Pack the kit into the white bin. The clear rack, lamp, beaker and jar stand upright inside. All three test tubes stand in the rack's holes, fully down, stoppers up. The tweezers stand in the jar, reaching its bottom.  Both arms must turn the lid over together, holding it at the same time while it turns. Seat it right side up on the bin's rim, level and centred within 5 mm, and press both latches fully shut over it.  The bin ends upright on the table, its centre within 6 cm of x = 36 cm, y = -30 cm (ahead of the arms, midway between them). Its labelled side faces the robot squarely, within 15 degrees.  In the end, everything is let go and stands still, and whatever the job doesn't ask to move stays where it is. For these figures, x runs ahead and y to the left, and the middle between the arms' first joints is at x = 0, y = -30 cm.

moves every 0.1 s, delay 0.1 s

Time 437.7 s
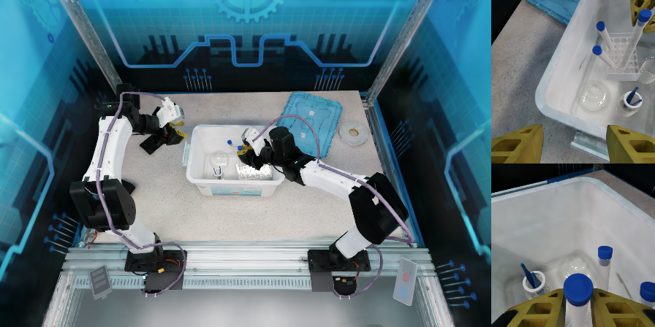C560 R497694373419539544545494589014 L450672379568564534537510408040

L503500493491504496492
L503500496491503496495
L503499497491502496500
L503499498491501496500
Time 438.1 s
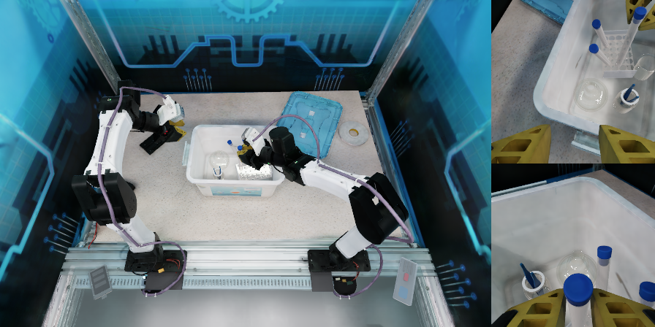C560 R497694373419539544545494589014 L450672380569566531534508406030

L503500495492501496500
L503501493492501496500
L503502492492501496500
L503502492492501496500
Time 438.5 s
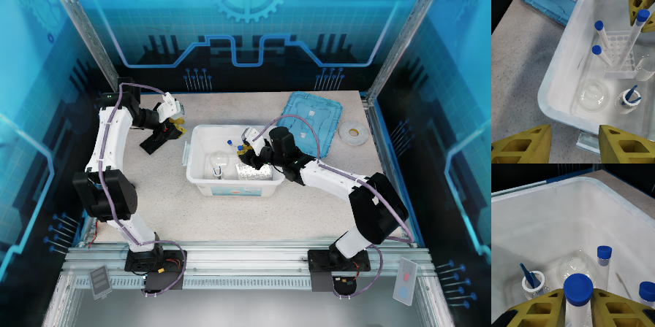C560 R497694373419539544545494589014 L450671382569566530534507406030

L503502492492501496500
L503502492493501496500
L503502493494501496500
L503501494496501496500
